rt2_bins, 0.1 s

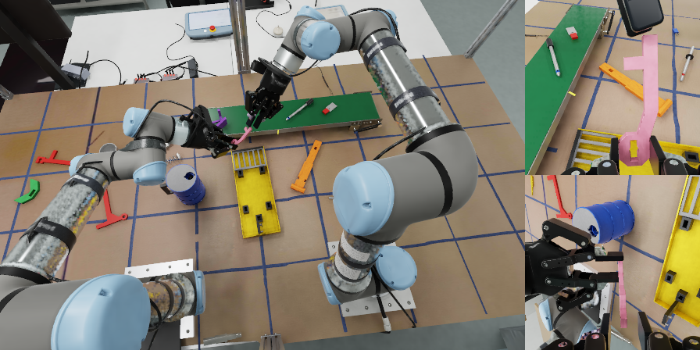R 453 -23 348, -46 53 -71, 14 -75 -65, 27. L 437 52 271, 13 -74 -66, -97 -22 6, 29. Camera -36 -11 1019, 42 -3 -91, -11 -99 -2

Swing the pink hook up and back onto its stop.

0 128 129 127 128 128 128 178 128 128 128 128 128 128 254
